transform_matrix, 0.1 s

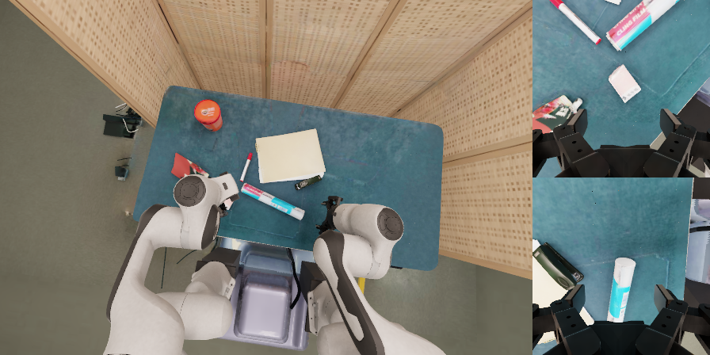R 336 -131 195, 1 22 -98, -99 14 2, 74. L 338 251 202, 2 2 -100, -82 -57 -2, 78. Camera 313 76 1003, 16 2 -99, 16 -99 0
right matrix: -0.142 -0.990 0.014 0.336 -0.966 0.142 0.215 -0.131 -0.215 0.018 -0.976 0.195; gripper: 0.074
left matrix: 0.566 -0.824 0.016 0.338 -0.825 -0.565 0.017 0.251 -0.005 -0.023 -1.000 0.202; gripper: 0.078

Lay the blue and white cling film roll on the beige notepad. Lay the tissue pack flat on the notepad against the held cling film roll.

right matrix: -0.164 -0.986 0.031 0.338 -0.955 0.166 0.245 -0.110 -0.246 0.011 -0.969 0.175
left matrix: 0.642 -0.766 0.015 0.340 -0.767 -0.642 0.019 0.250 -0.005 -0.023 -1.000 0.182
